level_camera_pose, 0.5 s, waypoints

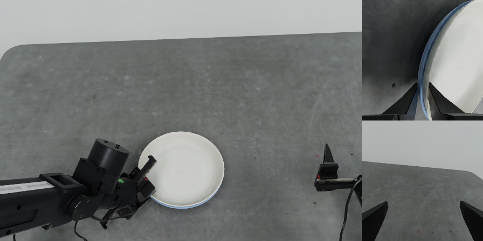R 327 458 309, 5 12 99, 99 -13 -4, 90. L -68 589 280, 46 80 38, 62 -60 52, 12. Camera 615, 0 77 64, 100 0 0
R582615327505512599599487496090 L483647320546580538562440552012

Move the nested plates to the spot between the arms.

L483647320545581538562441553030
